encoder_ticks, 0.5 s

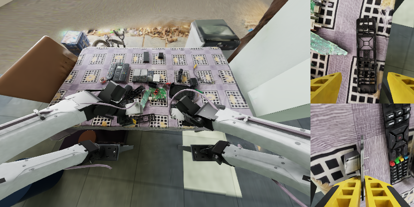R joints 43 78 37 -39 16 -37, 200 -186 32, 31 -8 -95, 93 -18 32, 3. L joints -34 75 45 -43 19 44, 190 121 84, 6 -42 -90, -99 -16 1, 66. Camera 47 -4 555, 42 1 -91, 0 -100 -1
2533,2933,2472,1600,2232,1626,3,1664,2896,2564,1553,2262,2552,66

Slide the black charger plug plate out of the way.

2548,2930,2463,1612,2239,1642,0,1664,2896,2564,1553,2262,2551,65
